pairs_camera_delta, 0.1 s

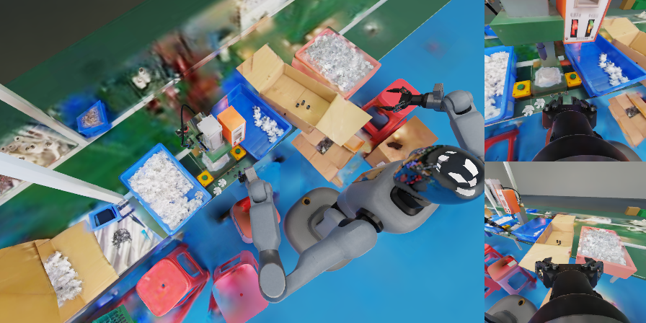R 717 -319 1263, -73 -20 66, 47 -84 26, 103. L -1 46 1302, -26 -27 93, 90 -42 13, 27. Camera 1373, 0 -29 -96

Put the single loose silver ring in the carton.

L: position x=-24 y=+37 z=+24 rotation rx=-0.5 ry=-0.5 rz=-3.2 grip=-1
